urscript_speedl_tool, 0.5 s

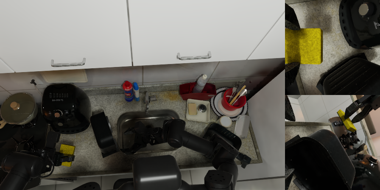R -131 1176 249, -87 50 -3, 14 29 95, 95. L -415 1151 175, 6 96 26, 98 -2 -19, 65. Camera 1377, 0 91 42, 100 0 0

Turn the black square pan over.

speedl(in_tool([-0.015, 0.010, -0.027, -0.07, 0.11, -0.04]), a=5) # right
rq_move(0) # right
speedl(in_tool([0.006, 0.026, 0.022, -0.02, -0.06, 0.16]), a=5) # left
rq_move(111) # left
